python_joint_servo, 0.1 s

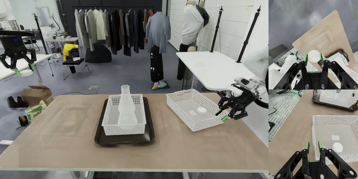R joints -53 15 35 -120 30 106 -145, 484 -437 73, -15 69 -70, 94 33 12, 36. L joints -16 -6 25 -101 2 96 -47, 526 502 321, 1 0 -100, 84 -54 1, 53. Camera -107 -40 553, 88 4 -47, 3 -100 -4
right.servo_j([-0.933, 0.268, 0.616, -2.099, 0.525, 1.852, -2.528])
right.gripper.move(0.036)
left.servo_j([-0.271, -0.111, 0.428, -1.755, 0.038, 1.673, -0.821])
left.gripper.move(0.053)

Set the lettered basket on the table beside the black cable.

right.servo_j([-0.927, 0.289, 0.614, -2.099, 0.517, 1.874, -2.530])
right.gripper.move(0.000)
left.gripper.move(0.012)
